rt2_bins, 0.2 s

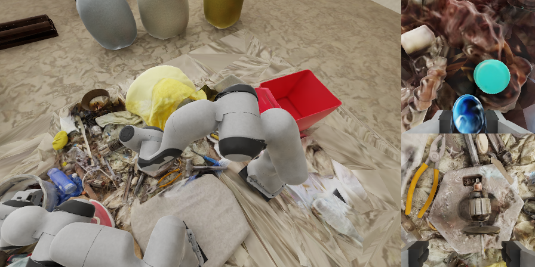R 443 143 207, 5 -11 -99, 95 32 1, 72. L 591 802 66, 11 -3 -99, 72 -68 10, 27. Camera 35 117 1051, 35 -27 -90, -61 -79 0

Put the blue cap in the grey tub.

0 130 132 123 127 128 130 16 128 128 128 128 128 128 188
